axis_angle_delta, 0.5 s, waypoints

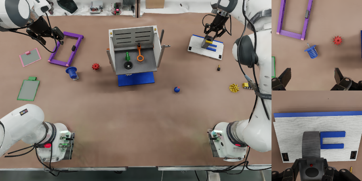R 656 -510 109, -24 10 -97, -33 -95 -1, 49. L 436 452 333, 0 0 -100, 1 -100 0, 86. Camera -51 23 935, 35 0 -94, 0 -100 -1

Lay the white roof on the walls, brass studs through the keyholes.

right position: -3.9 5.5 12.3; rotation: 0.12 -0.09 0.99 36.2; gripper: 0.8
left position: 0.0 0.0 0.0
